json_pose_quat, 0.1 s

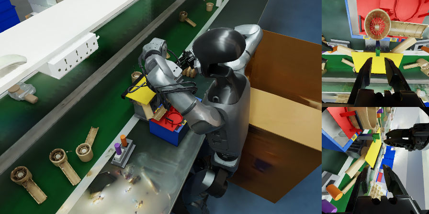R 249 -141 196, 53 75 -39, 23 32 92, 29. L 262 -24 197, 0 0 -100, 1 100 0, 27. Camera -78 568 801, 33 -59 -74, -87 -48 0
{"right": {"position": [0.249, -0.141, 0.196], "rotation": [0.166, 0.258, 0.794, 0.525], "gripper": 0.029}, "left": {"position": [0.262, -0.024, 0.197], "rotation": [0.001, -0.003, -1.000, 0.000], "gripper": 0.027}}

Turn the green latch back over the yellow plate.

{"done": true}
